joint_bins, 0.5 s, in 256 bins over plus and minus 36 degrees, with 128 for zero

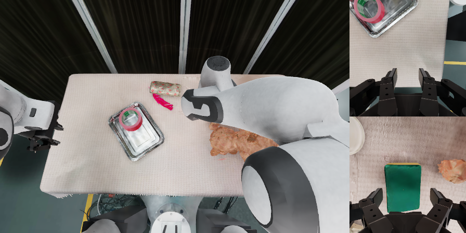R joints 7 26 5 -124 -3 149 48, 546 -133 47, -2 0 -100, -98 -19 2, 79. L joints 9 -34 9 -154 7 120 57, 335 365 273, 0 1 -100, -100 -2 0, 38. Camera 188 -22 846, 36 2 -93, 4 -100 -1

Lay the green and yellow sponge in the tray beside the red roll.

129 133 127 129 128 132 128 237 128 128 128 128 128 128 128 115
